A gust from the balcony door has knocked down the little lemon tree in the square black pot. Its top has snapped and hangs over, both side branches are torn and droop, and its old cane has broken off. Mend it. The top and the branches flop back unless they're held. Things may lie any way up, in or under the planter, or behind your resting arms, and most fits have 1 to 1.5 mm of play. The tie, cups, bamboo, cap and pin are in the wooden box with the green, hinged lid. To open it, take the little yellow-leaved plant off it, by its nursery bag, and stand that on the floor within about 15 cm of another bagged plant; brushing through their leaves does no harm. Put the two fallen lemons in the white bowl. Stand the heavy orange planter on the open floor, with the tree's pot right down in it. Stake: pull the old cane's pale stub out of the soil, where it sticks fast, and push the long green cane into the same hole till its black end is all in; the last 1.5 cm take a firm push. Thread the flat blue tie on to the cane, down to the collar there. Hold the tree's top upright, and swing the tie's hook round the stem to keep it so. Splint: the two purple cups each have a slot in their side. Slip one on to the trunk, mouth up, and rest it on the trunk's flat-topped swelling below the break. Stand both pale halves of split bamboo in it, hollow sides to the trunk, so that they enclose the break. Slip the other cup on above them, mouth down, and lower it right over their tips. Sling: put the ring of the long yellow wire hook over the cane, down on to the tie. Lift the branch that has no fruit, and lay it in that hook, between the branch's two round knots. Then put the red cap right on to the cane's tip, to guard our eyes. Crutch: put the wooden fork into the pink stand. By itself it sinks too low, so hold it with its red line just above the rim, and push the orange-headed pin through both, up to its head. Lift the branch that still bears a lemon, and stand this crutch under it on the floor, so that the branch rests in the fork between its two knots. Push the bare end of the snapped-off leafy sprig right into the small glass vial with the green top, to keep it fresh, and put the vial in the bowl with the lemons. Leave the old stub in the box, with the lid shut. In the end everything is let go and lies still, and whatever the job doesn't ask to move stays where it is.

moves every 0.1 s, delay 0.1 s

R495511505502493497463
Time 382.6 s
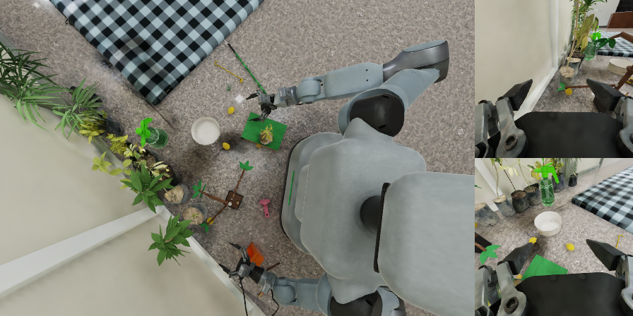C587 R510762316420559491488500599102e644666324 L482758152413528541543502590102e623690137

R491523511504486494463
R487528518505484493473
R488529517505484493491
R488529517505484493500
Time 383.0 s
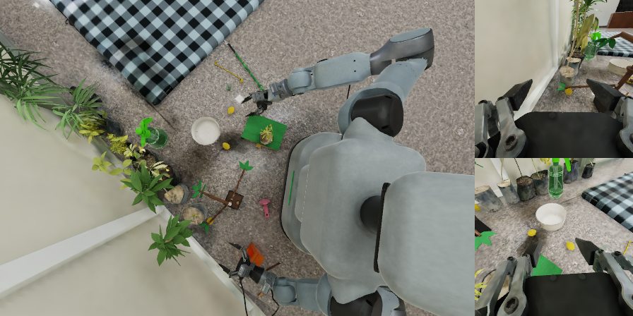C587 R506771319428566479469497595067e634668334 L482758152413528541543502590102e623690137

R489529517505484492500
R488529518505484493500
R487528518505484493500
R486528518505484493500
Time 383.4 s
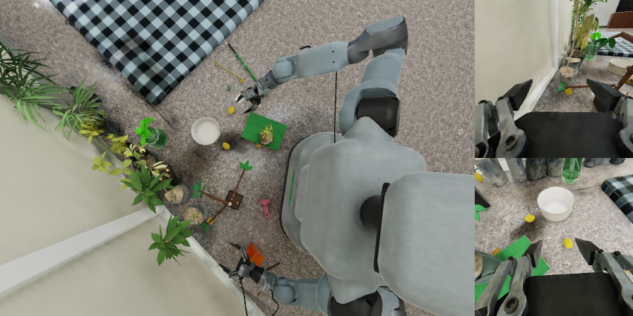C587 R502783324442574467446496584066e618672343 L482758152413528541543502590102e623690137

R485527518505484493500
R486525517505486494500
R487520514504489495500
R490516511503491496500
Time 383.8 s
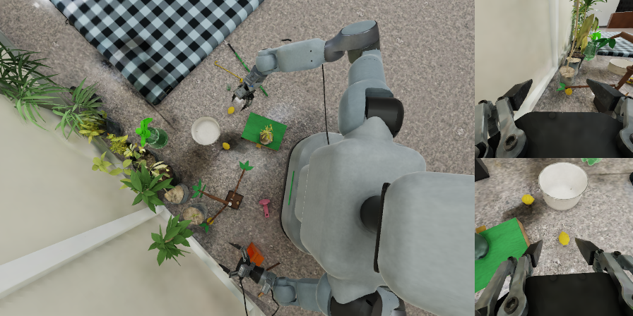C587 R498793330458582461428497570066e603679346 L482758152413528541543502590102e623690137

R493509507501495498500
R495508506501496498500
R497510505502495498500
R495508505501495498500
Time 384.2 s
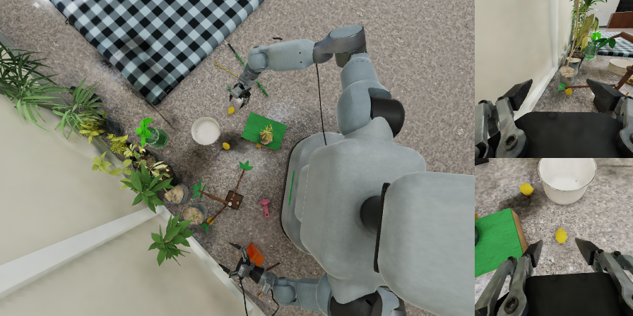C587 R496798333465585459422498563066e595683345 L482758152413528541543502590102e623690137

R496507504501496498500
R496506505501497499500
R497506503501496499500
R498507504501496498500
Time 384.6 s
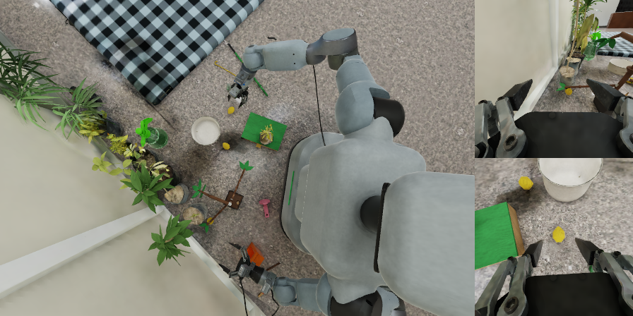C587 R495800334470586459418499558066e590685344 L482758152413528541543502590102e623690137

R497505503501497498500
R498503502
hold
hold
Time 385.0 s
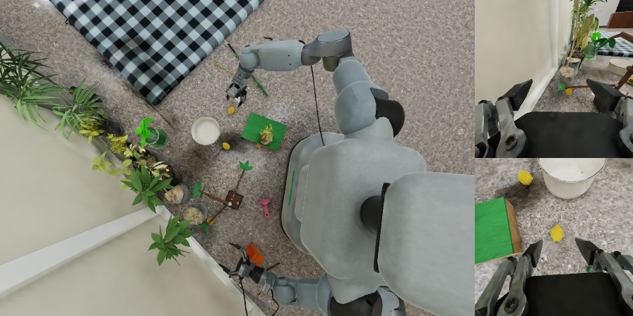C587 R494802335472587459416500555066e586687344 L482758152413528541543502590102e623690137

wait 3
R498509496
R496517492
R495518490499499501500
R495513494
